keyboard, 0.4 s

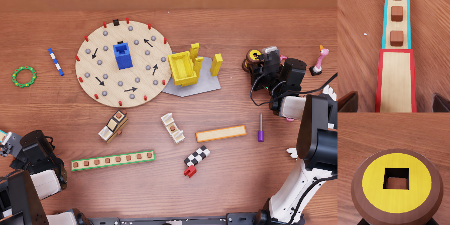R 300 854 461, -28 52 81, 95 0 32, 31. L -424 859 174, -73 58 37, 45 0 89, 61. Camera 895, 1 95 33, 100 -1 0

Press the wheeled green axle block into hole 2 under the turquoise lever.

R> x31 L> a4 f4 w2
